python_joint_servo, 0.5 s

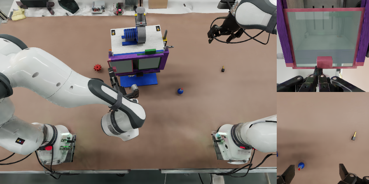R joints 19 -17 -2 -129 0 113 18, 445 -388 331, 0 0 -100, 1 -100 0, 86. L joints -24 27 -65 -138 92 60 -62, 311 170 283, 94 35 0, 0 -1 -100, 0. Camera -51 23 935, 35 0 -94, 0 -100 -1
right.servo_j([0.325, -0.294, -0.035, -2.253, -0.006, 1.970, 0.310])
right.gripper.move(0.086)
left.servo_j([-0.417, 0.467, -1.132, -2.410, 1.608, 1.054, -1.081])
left.gripper.move(0.000)

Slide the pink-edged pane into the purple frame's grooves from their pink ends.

left.servo_j([-0.510, 0.565, -1.055, -2.316, 1.661, 1.001, -1.060])
